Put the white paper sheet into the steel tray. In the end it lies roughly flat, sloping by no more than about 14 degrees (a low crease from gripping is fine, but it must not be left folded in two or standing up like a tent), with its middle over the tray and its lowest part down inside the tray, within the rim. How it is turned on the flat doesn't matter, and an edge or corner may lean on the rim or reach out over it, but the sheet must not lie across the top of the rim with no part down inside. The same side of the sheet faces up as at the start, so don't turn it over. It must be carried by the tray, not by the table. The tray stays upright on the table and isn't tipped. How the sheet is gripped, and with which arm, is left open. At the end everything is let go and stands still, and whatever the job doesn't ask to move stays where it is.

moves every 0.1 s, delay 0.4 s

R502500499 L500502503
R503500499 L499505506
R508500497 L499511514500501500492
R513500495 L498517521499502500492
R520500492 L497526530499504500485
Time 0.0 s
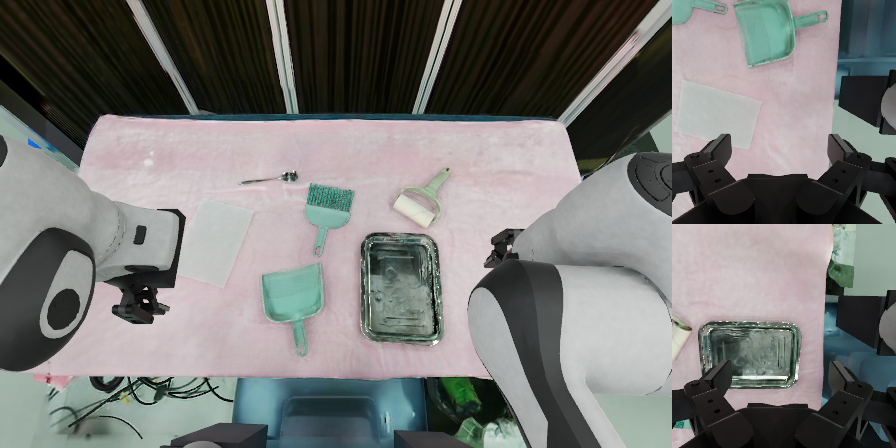C567 R560641279500600499497499400085e554555162 L434639286503600501499501400085e429555167

R526500490 L496533537498505500492
R524500489 L496529532497504500494
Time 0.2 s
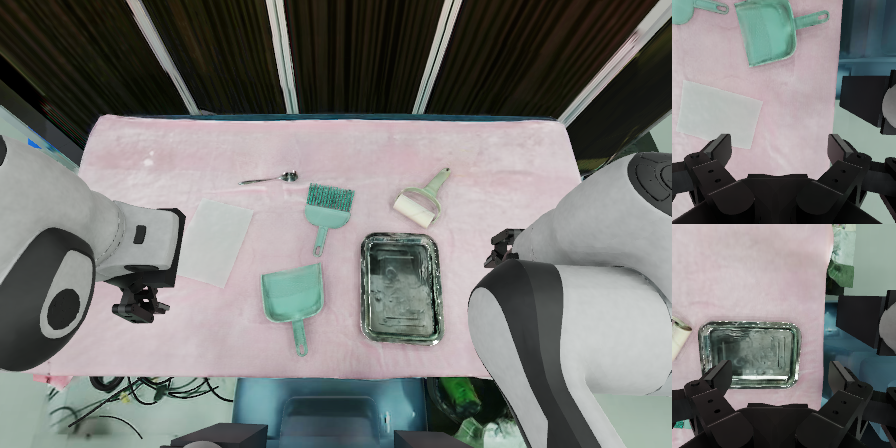C567 R560641279500600499497499400085e554555162 L434639287503600502499502400084e429555168

R524500487 L495530535496504501492
R524501485 L495530537497505501492
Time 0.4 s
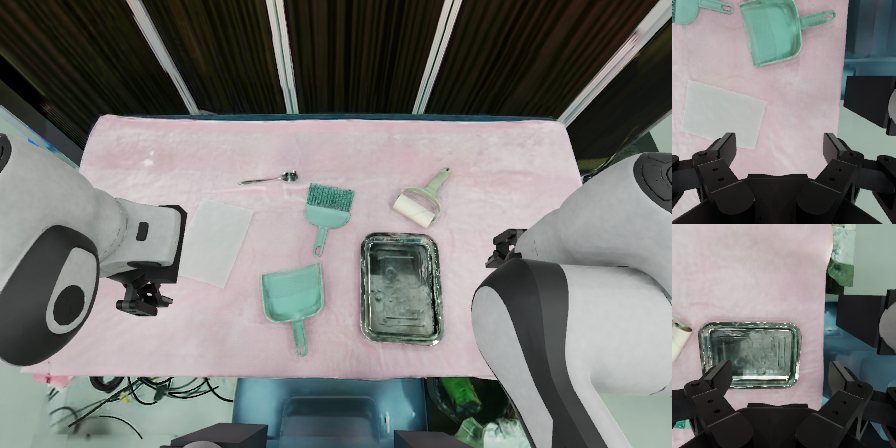C567 R562641279499600499496499400085e554555162 L434642290503600503499503400076e429553171

R525501484 L495530540498506501493
R526502483 L494533542498506501492
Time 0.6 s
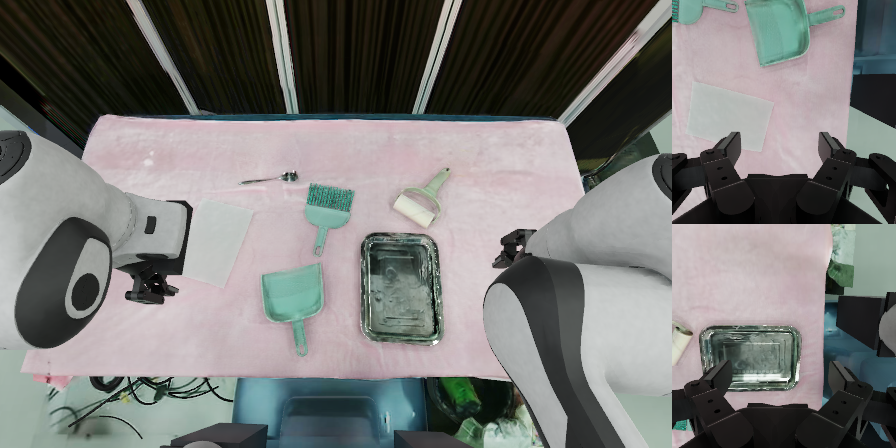C567 R565640279498600499495499400085e554555161 L434646295503600503497504400069e429551177

R527502482 L494535543498506501492
R527502482 L495536543498505501493
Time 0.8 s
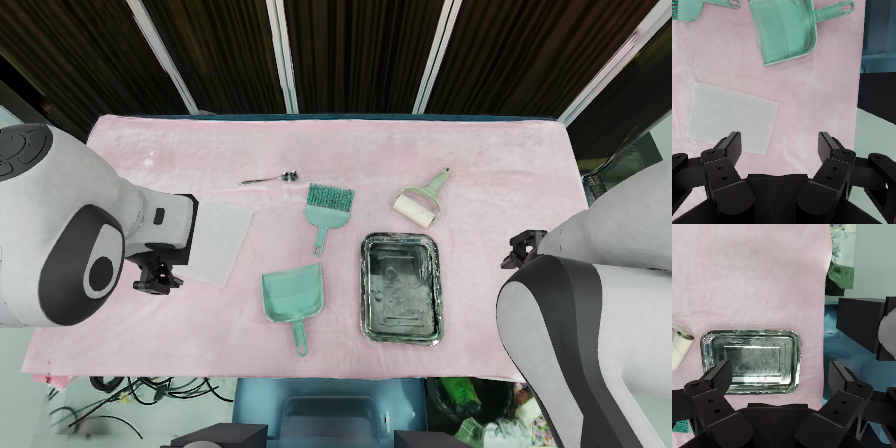C567 R568640278499600499495499400085e554555161 L434650299503600503496503400061e429549184

R526502482 L495536543497505501492
R526502482 L496537543497506501492
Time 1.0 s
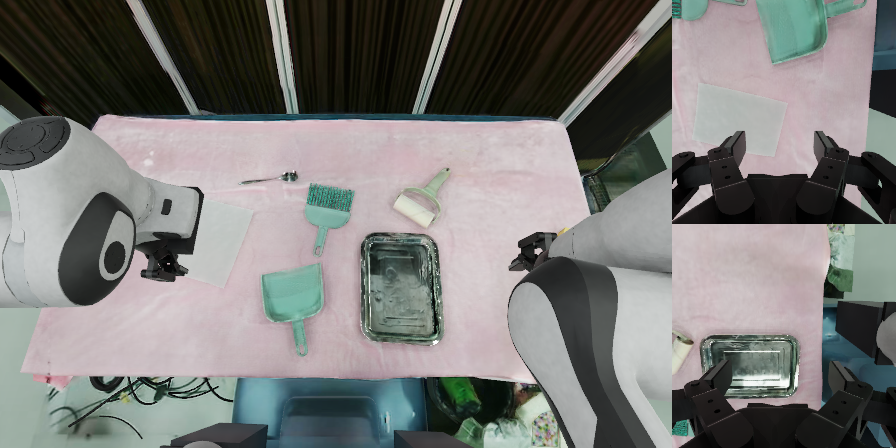C567 R571640277499600499495499400085e554555160 L433654305503600503494503400060e430547192

R525502482 L496536544498506501493
R525502482 L496537544498506501492
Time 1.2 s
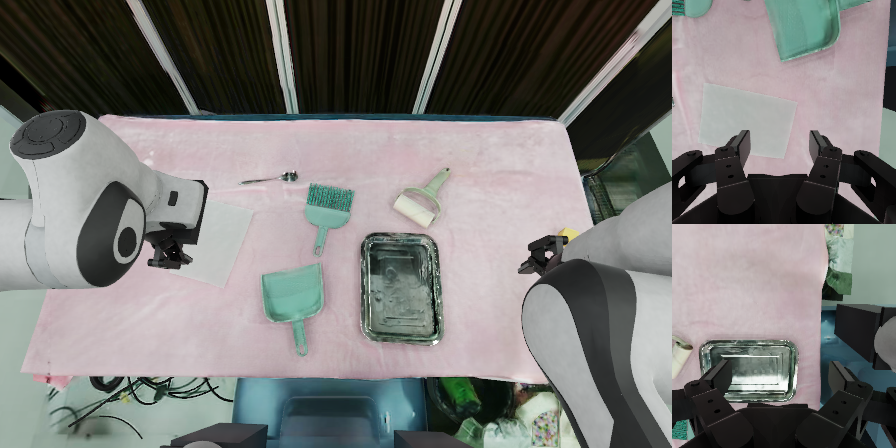C567 R574640276499600499495499400085e554556159 L432658310502600503492503400053e430546200

R525502482 L496538543498506501492
R525502483 L496538543499505501494
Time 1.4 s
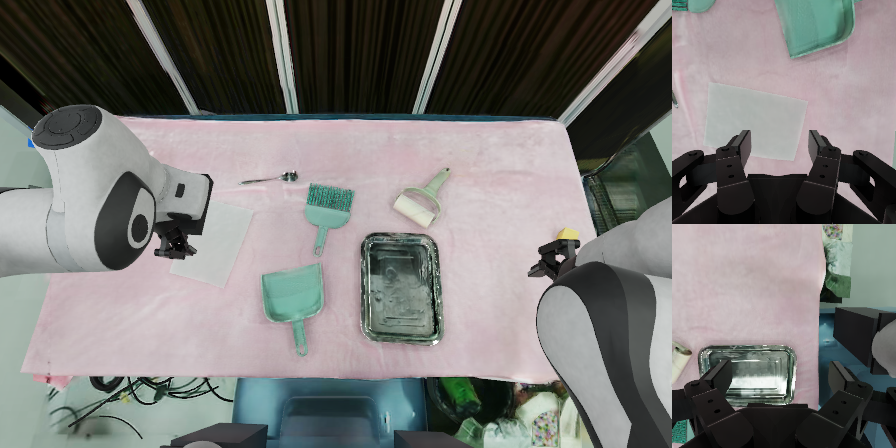C567 R578640274499600499495499400085e553556159 L432663316502600502490502400045e430546208

R525502483 L496538543499505500500
R525502482 L496539543499505500500
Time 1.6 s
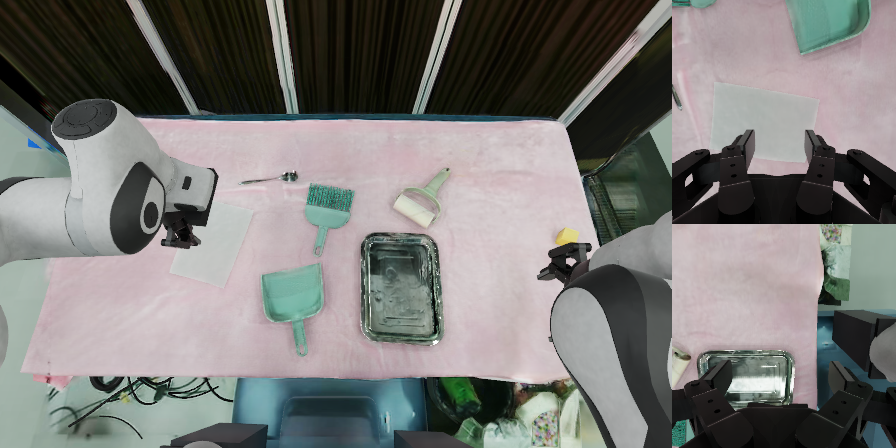C567 R581640273499600499495499400085e553557158 L432668321502600501488502401043e430547217

R524501483 L496538541499505500500
R526501482 L497539541499505500500
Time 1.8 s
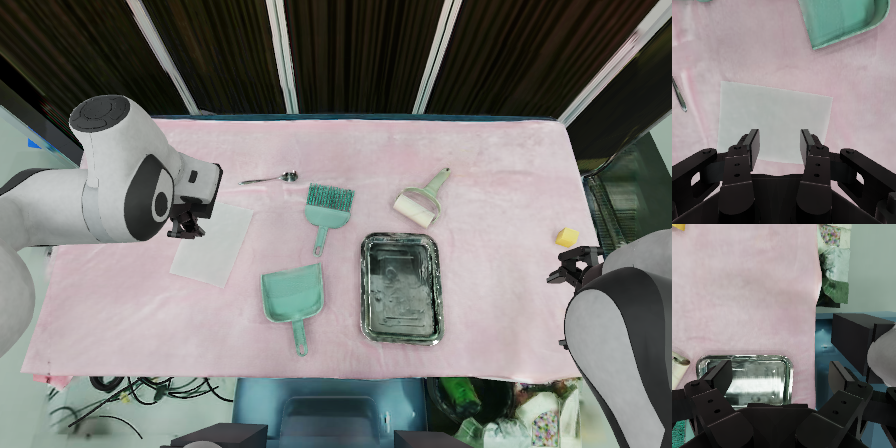C567 R585640272499600500495500400085e553557158 L431673327501600501486501401037e431549225

R527500482 L497539540499505500500
R524500483 L498534535499505499500
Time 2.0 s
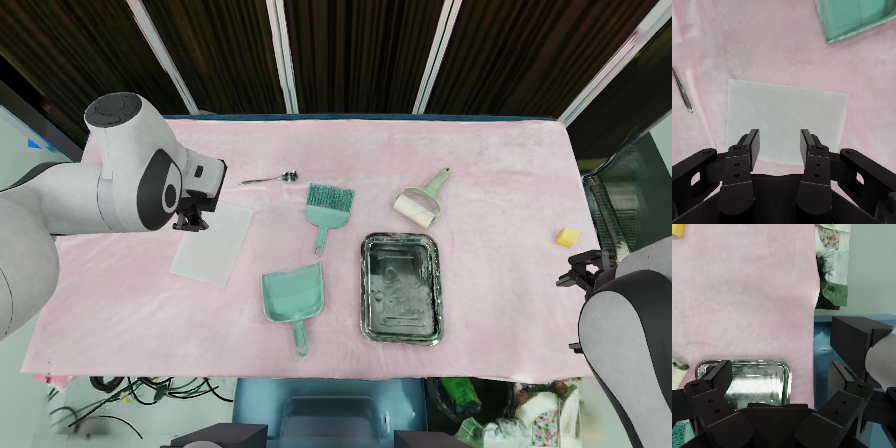C567 R588640270499600500495500400085e553557158 L431677332501600501484501401037e431551232

R523499485 L498531532499505499500
R521499486 L498528528499504499500
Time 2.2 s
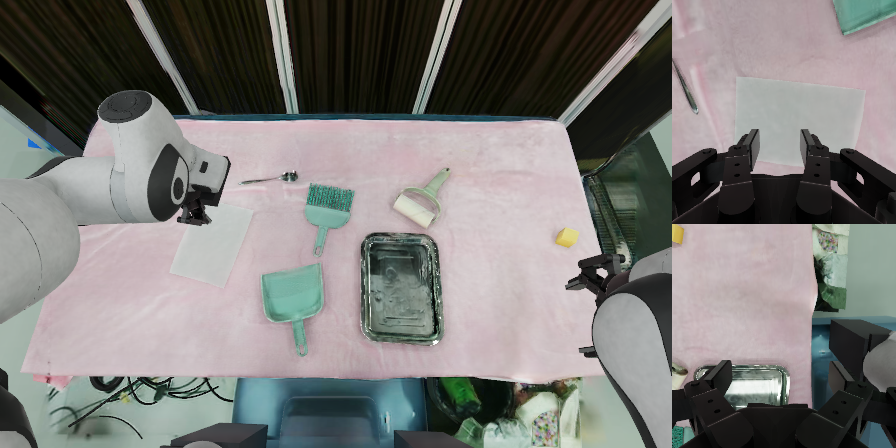C567 R591641269499600500495500400085e552557157 L430682338500600501482501402037e431554239

R520498487 L498524524500504499500
R516498489 L498519519500503499500
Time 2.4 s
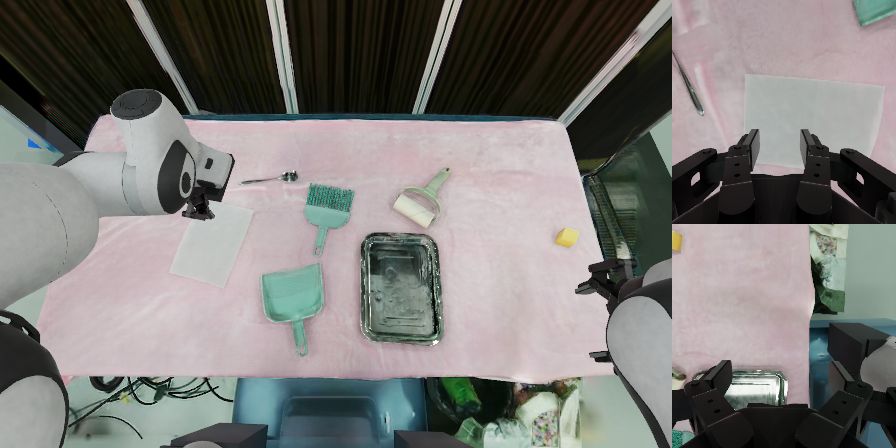C567 R595641267499600500495500400085e552557157 L430687343500600500480500402037e432557245

R514499490 L498517515
R512499491 L498514513
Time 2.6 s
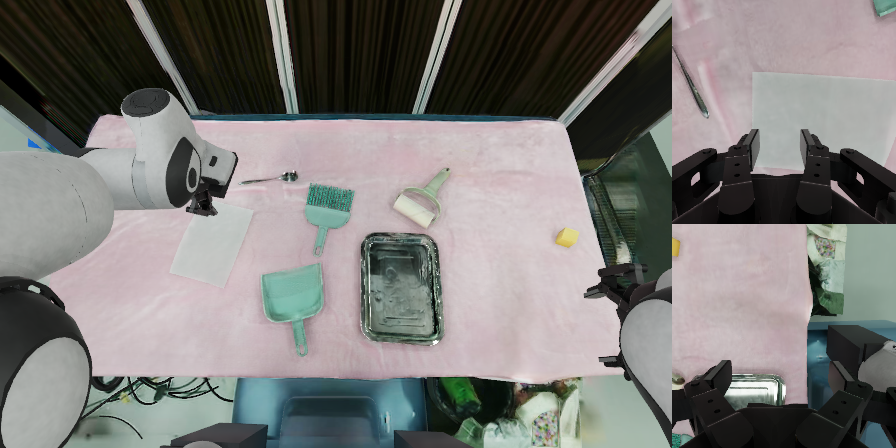C567 R598641266499600500495500400085e552557157 L430691346499600500478500403037e432560250

R512499491 L498513512500502499500
R512499491 L498513511
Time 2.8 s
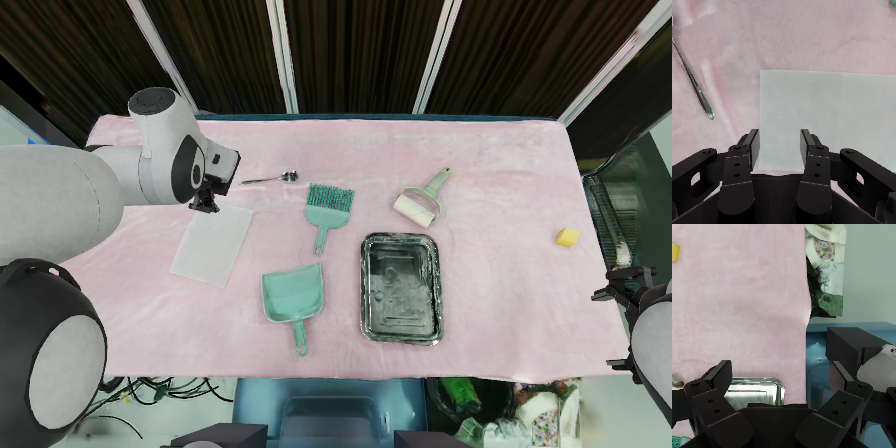C567 R600641265499600500495500400085e552557157 L430694349499600500476500403037e432563253

R511499491 L498512510
R511499492 L498513510
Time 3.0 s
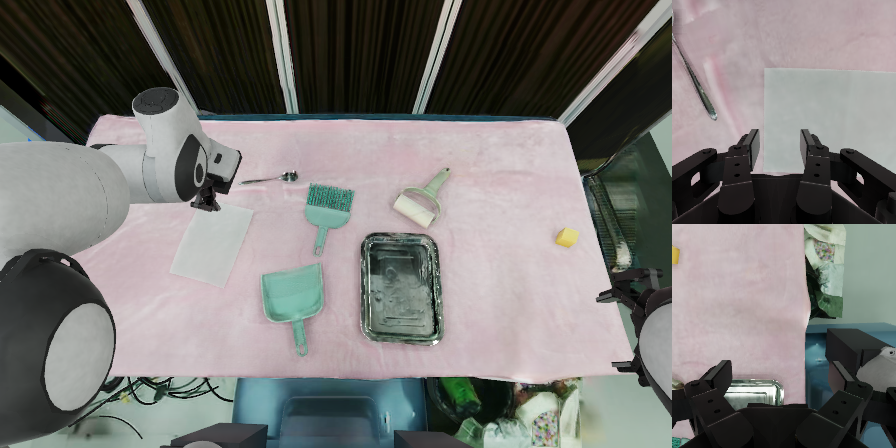C567 R601641265499600500495500400085e552557157 L430695350499600500476500403037e432564255

R511500492 L498513510500502498500
R509500492498498499500 L498511508
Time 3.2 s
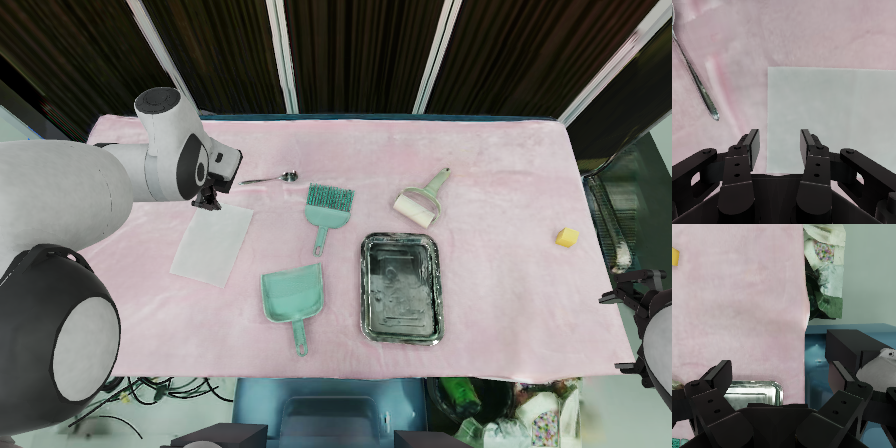C567 R602641264499600500495500400085e552557157 L430696351499600500475500403037e432565256

R508500493498498499500 L498509507
R507500493498498499500 L499507505
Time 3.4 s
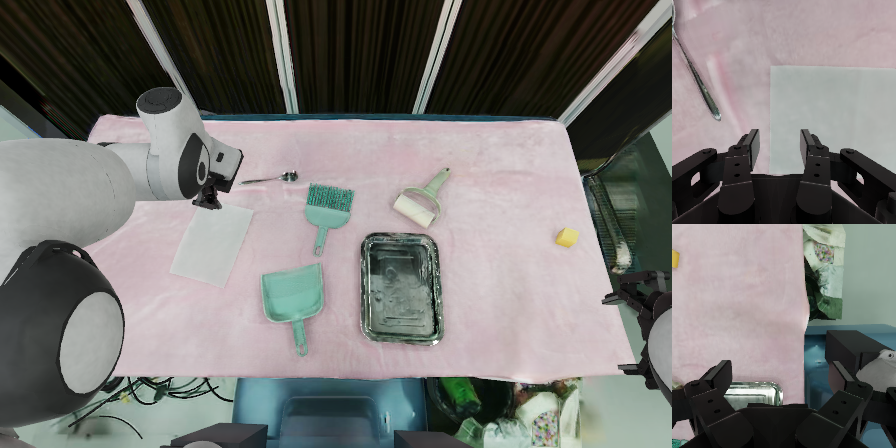C567 R603641264499600500495500400085e552557157 L430697352499600500475500403037e432566257

R506500494498498498500 L500506504
R506500494498498498500 L501505503
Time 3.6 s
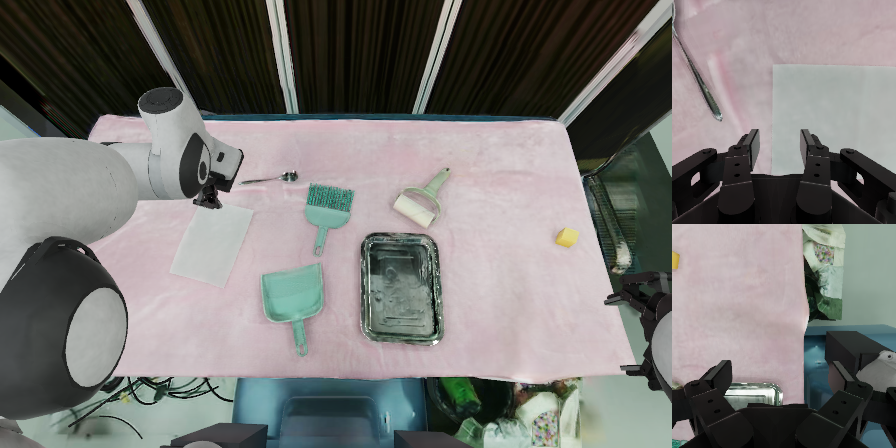C567 R603641263499600500495500400085e552558157 L429698353499600500474500403037e432567258

R506500494498498498500 L501506503
R505500494498498499500 L501506503
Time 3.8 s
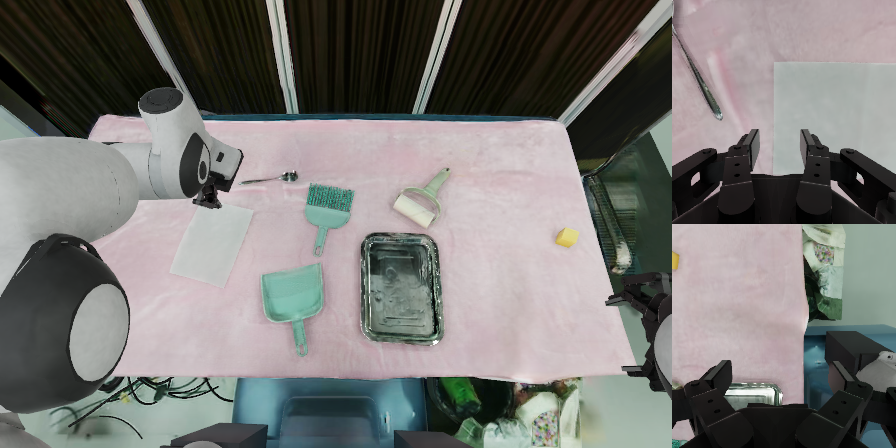C567 R603641263499600501495500400085e552558157 L429699354499600500474500403037e432567258

R505500494 L501506503
R504500494 L501506503
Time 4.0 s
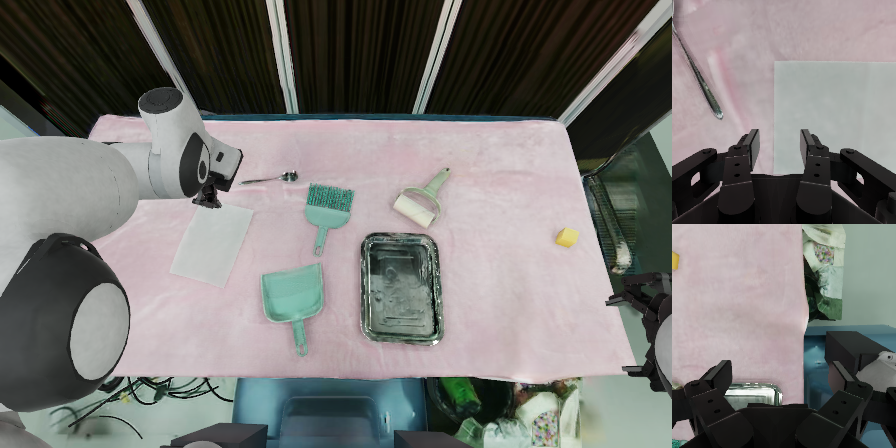C567 R603641263499600500495500400085e552558157 L429699354499600500474500403037e432567258

R504500495 L501506503
R504500495 L501505503
R504500495 L501504503
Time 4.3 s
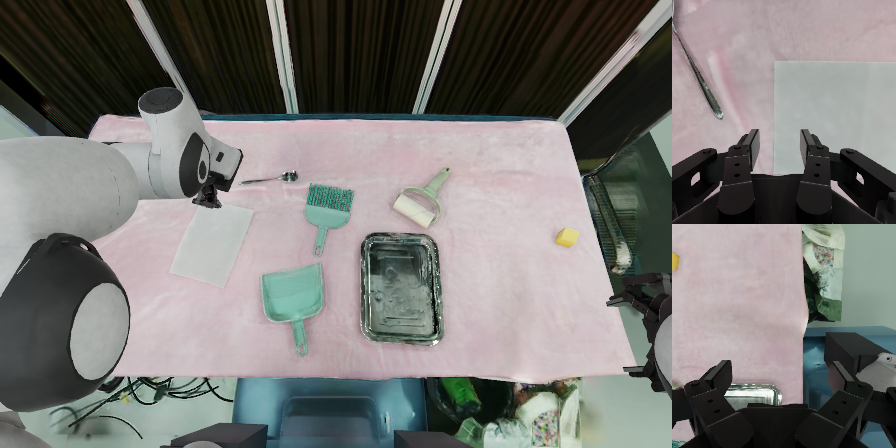C567 R604641263499600500496500400085e552558157 L429699354499600500474500403037e432567258

R504500495 L501502502
R504500495
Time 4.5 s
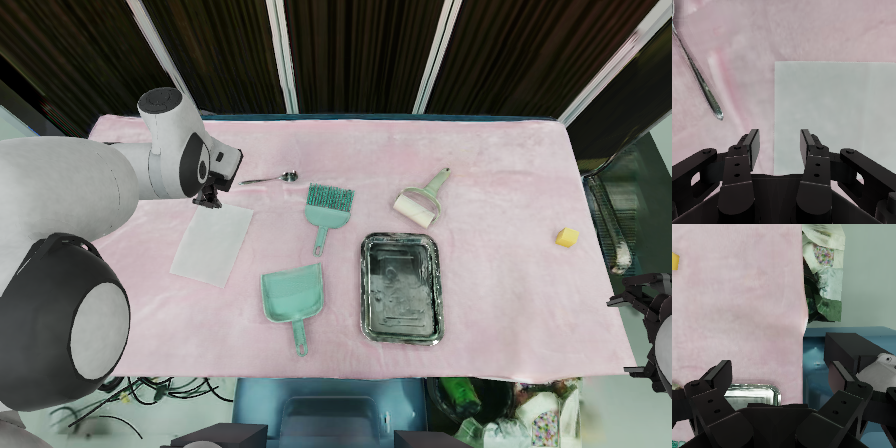C567 R604641263499600500496500400085e552558157 L429699354499600500474500404037e432567259

R503500496
R502500498
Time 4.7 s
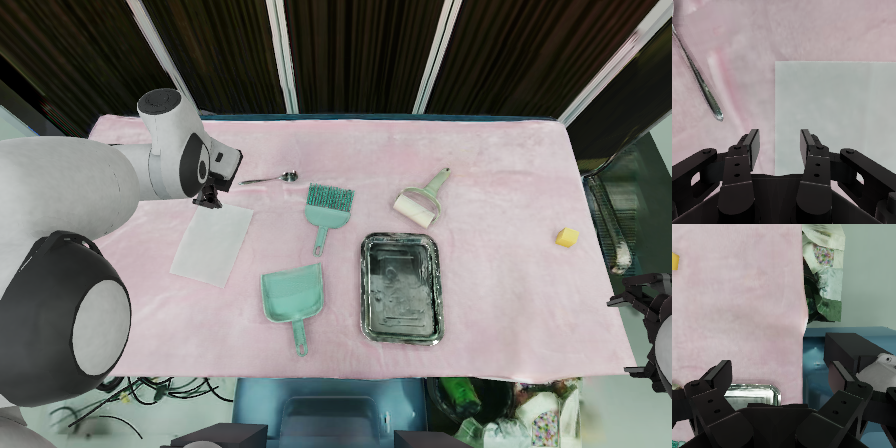C567 R604641263499600500496500400085e552558157 L429700354500600500474500404037e432568259

hold
hold
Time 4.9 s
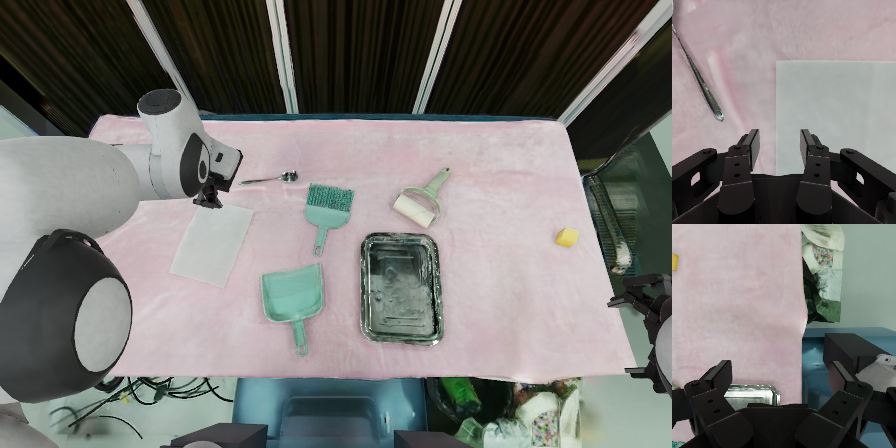C567 R604641262499600500497500400085e552558157 L429700354500600500474500404037e432568259

hold
hold
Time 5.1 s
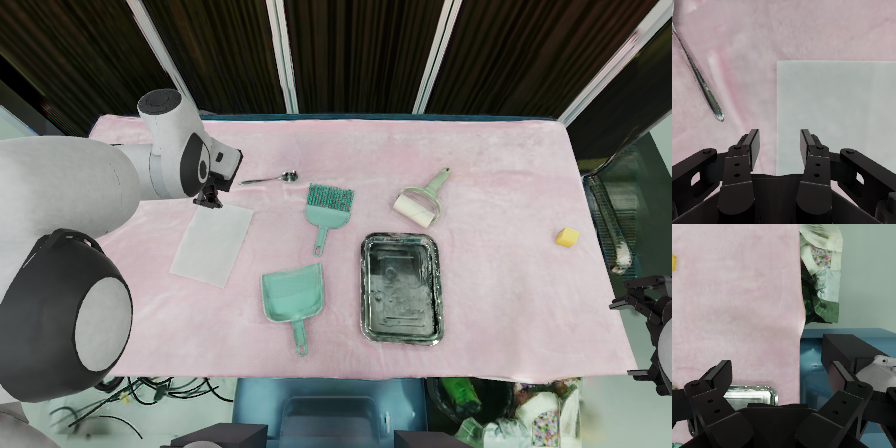C567 R605641262500600499497499400085e551558157 L429700354500600500474500404037e432568260

L500503500
L501507500
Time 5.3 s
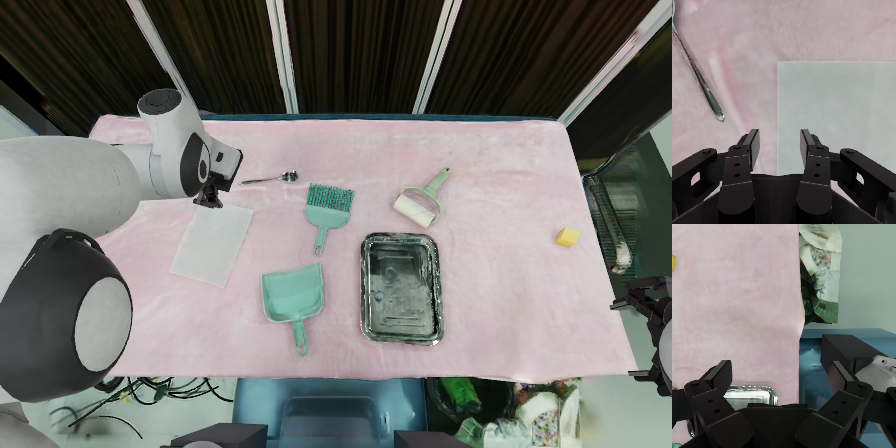C567 R605640262500600499497499400085e551558157 L429701355501600500473500404037e432568260

L501511500
L501514501
L501515501
L501515501
L501515501
L501514502
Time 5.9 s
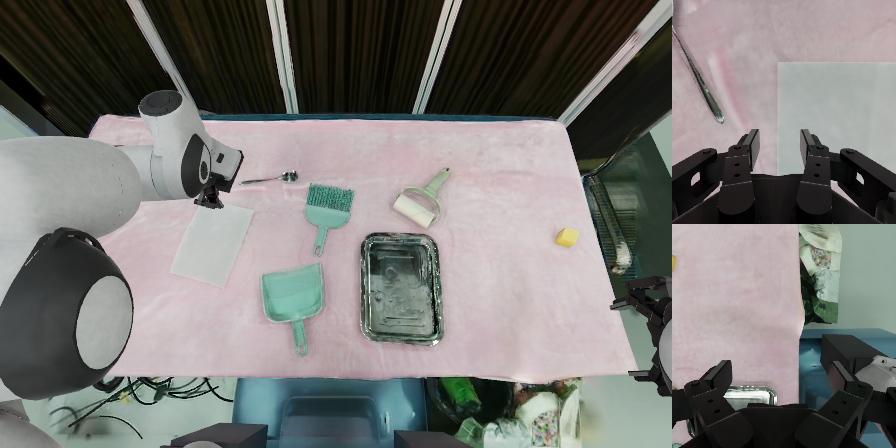C567 R605640262500600499497499400085e551558157 L429702354501600500473500404037e432569260

L501514502
L500513502
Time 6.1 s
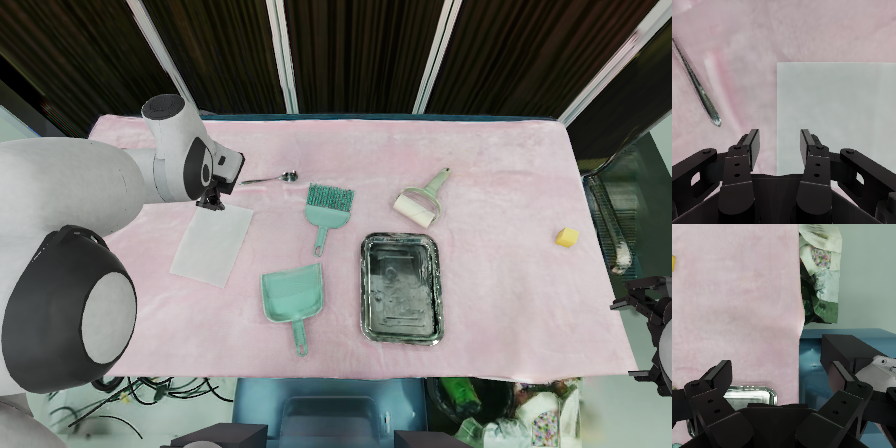C567 R605640262500600499497499400085e551558157 L429704354501600500473500404037e432570261

L500511502
L500510502
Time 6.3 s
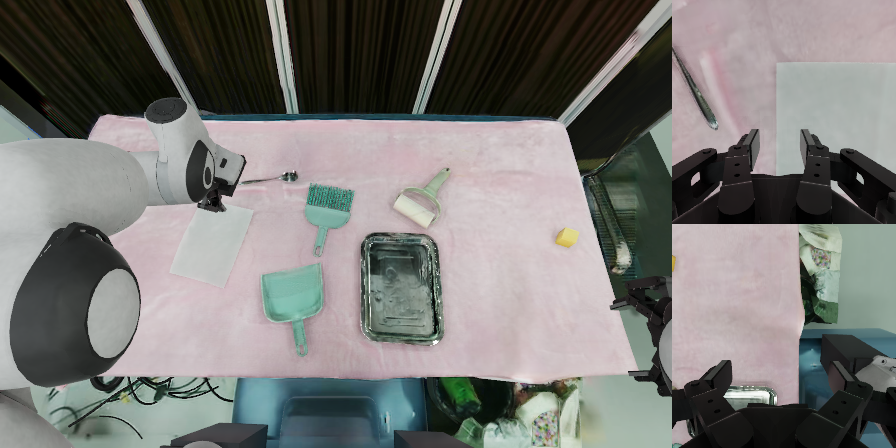C567 R605640262500600499497499400085e551558157 L430706354501600500473500404037e432571262

L500508502
L500507501
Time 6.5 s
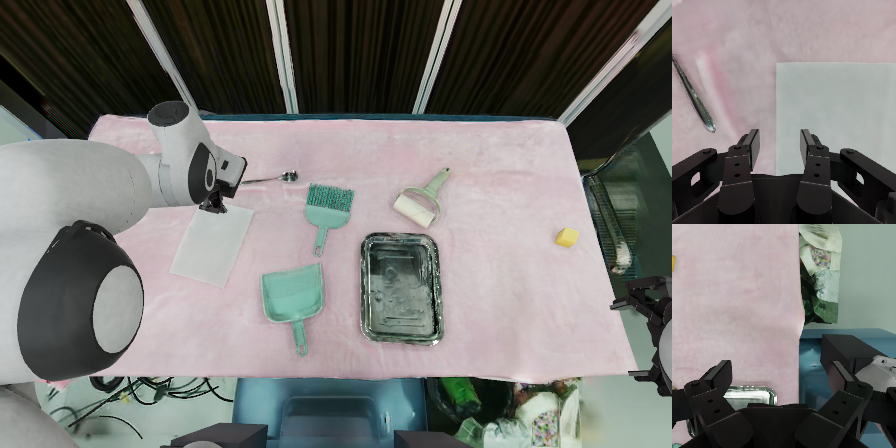C567 R605640262500600499497499400085e551558157 L430708354501600500473500404037e432572263

L500504501
L500503501
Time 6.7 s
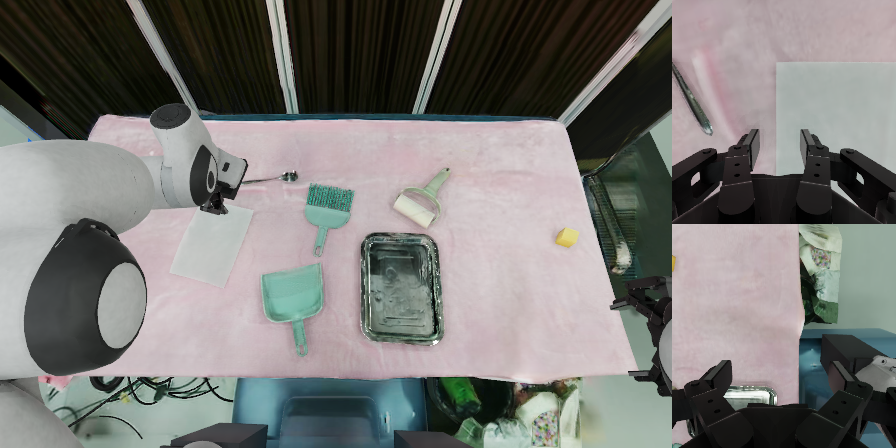C567 R605641262500600499497499400085e551558157 L430710354501600500473500404037e432573264

L500502501500500501463
L500502501500500501463
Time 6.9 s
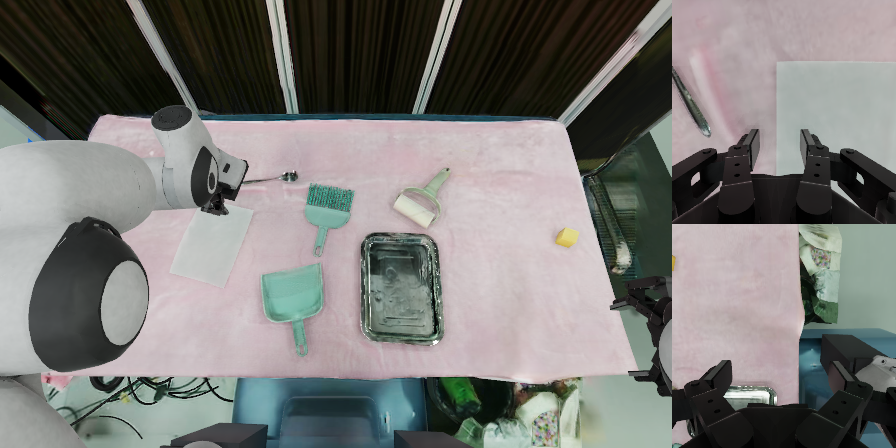C567 R605641262500600499497499400085e551557157 L430711355501600500473500404037e432573265

L500502501500500501466
L500504499499500501481
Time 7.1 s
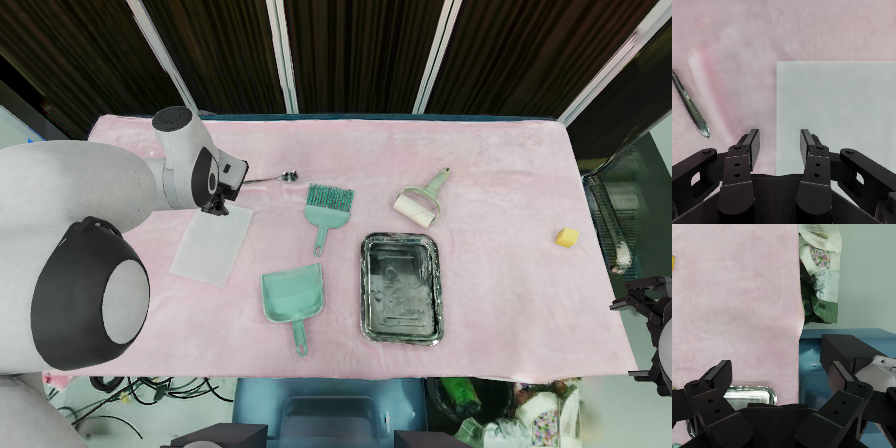C567 R605641262500600499497499400085e551557157 L430711355501600500473500404037e432574265

L500505497499500501491
L500504498499500501491
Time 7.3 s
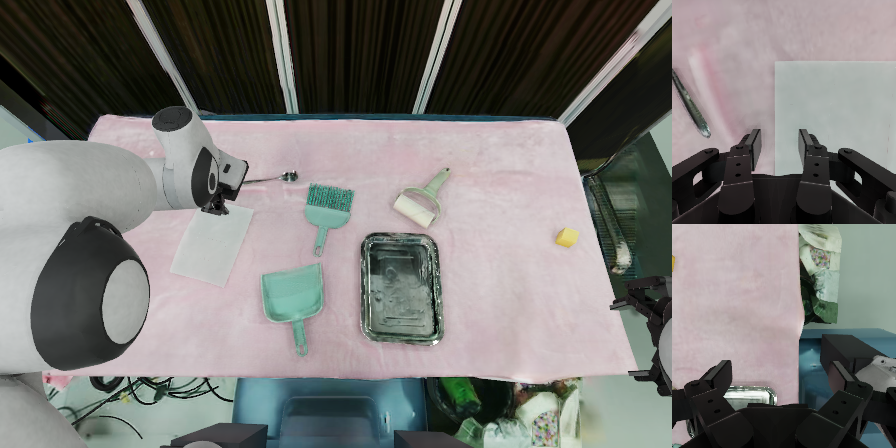C567 R605641262500600499497499400085e552557157 L430711355501600500473500404019e432574265

L500504498499500501491
L500504498
